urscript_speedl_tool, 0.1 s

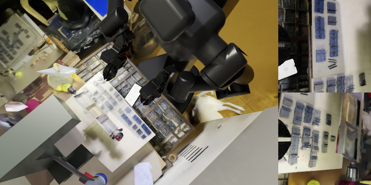R -155 1088 322, -42 74 -52, -78 0 62, 7. L 34 1142 211, -39 85 -35, -66 1 75, 7. Camera 1176, 1 98 22, 100 -1 0

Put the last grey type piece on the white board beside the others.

halt
